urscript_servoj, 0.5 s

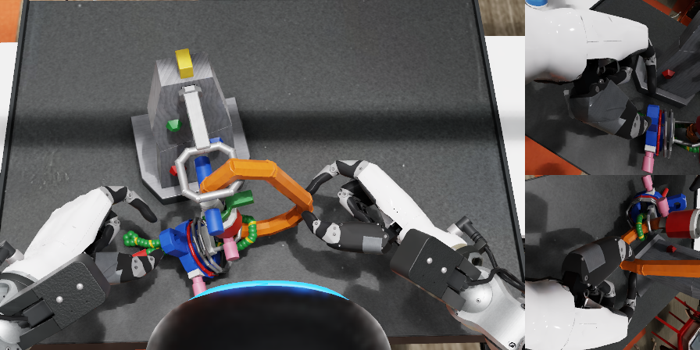R joints -24 -57 53 5 30 -18 -10, 310 -58 114, 12 93 -34, 99 -11 5, 17, tips 5 86 180, -5 120 178, -14 82 116, -32 84 115, -51 89 116. L joints -10 79 -39 -24 -30 10 16, 279 107 106, 18 -79 -58, -98 -21 -2, 32, tips -3 -73 184, -12 -123 179, -21 -81 116, -38 -83 114, -56 -87 113. Camera 2 17 861, 42 -3 -91, -1 -100 3
servoj([-0.4171, -1.0011, 0.9319, 0.0928, 0.5149, -0.3110, -0.1724]) # right
rq_move(210) # right
set_thumb([0.005, 0.086, 0.180]) # right
set_index([-0.005, 0.120, 0.178]) # right
set_middle([-0.014, 0.082, 0.116]) # right
set_ring([-0.032, 0.084, 0.115]) # right
set_little([-0.051, 0.089, 0.116]) # right
servoj([-0.1736, 1.3729, -0.6874, -0.4269, -0.5223, 0.1733, 0.2877]) # left
rq_move(170) # left
set_thumb([-0.003, -0.073, 0.184]) # left
set_index([-0.012, -0.123, 0.179]) # left
set_middle([-0.021, -0.081, 0.116]) # left
set_ring([-0.038, -0.083, 0.114]) # left
set_little([-0.056, -0.087, 0.113]) # left

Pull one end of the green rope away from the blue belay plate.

rq_move(255) # right
servoj([-0.2076, 1.3190, -0.7748, -0.4094, -0.4360, 0.4096, 0.3574]) # left
rq_move(192) # left
set_thumb([-0.003, -0.076, 0.183]) # left
set_index([-0.012, -0.121, 0.179]) # left
